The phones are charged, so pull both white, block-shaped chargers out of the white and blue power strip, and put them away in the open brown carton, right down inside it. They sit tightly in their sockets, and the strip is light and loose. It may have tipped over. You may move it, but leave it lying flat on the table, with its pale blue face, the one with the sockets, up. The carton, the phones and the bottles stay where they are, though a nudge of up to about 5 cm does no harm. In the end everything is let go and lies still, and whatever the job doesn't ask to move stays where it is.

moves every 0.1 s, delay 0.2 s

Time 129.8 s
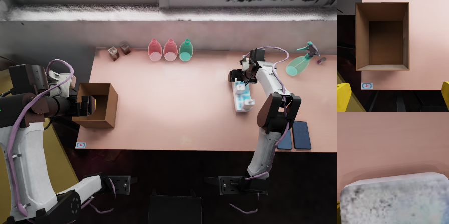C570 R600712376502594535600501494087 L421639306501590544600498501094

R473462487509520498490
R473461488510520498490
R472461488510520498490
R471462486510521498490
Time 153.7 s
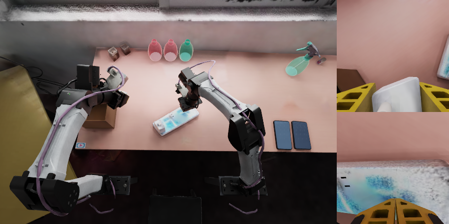C570 R522703327482598489587521544000 L451662328535580548583498444041

R473495472500495498500 L460502499499481502490
R478495475501497498500 L458501500499480502490
R483495480 L461501500499481502490
R490499486501499499500 L459501501499480503490
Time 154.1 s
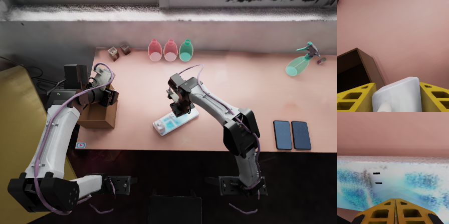C570 R513703319485598488585519550000 L439662330525581552592497461041

R494503489 L458501502499480503490
R497504492 L461500503499481503490
R498501495 L461508505500482502490
R496498496 L462516508500482502490
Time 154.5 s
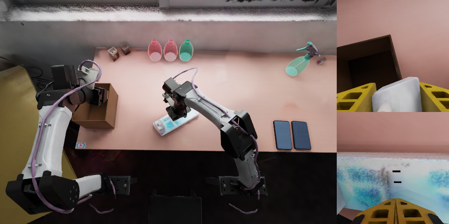C570 R510704315487598488584518551000 L426663330513583555598498480041

R497497496 L463521509500483502490
R497497496 L473534508500487502490
R498497495 L485543507501492502490
R498497495 L492548507502495502490
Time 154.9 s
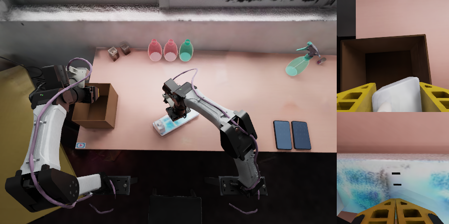C570 R509705315486598488585518550000 L415666332503583556600498496041

R498496496 L494536508503497502490
R499496498 L494533511505498503490
R500498500 L494534512506498503490
L495542511506498503490
